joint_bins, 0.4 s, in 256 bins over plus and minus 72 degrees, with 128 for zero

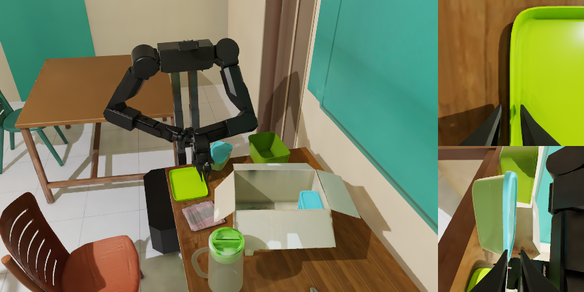R joints 17 30 54 -108 88 -7 5, 168 16 87, 58 80 -15, 6 14 99, 14. L joints 35 -8 -79 89 43 75 -66, 379 1 22, 30 0 -95, -1 -100 0, 22. Camera 1658 -246 1105, -80 20 -57, 24 97 0

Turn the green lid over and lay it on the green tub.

128 128 128 128 128 128 128 35 128 128 129 128 128 127 129 56
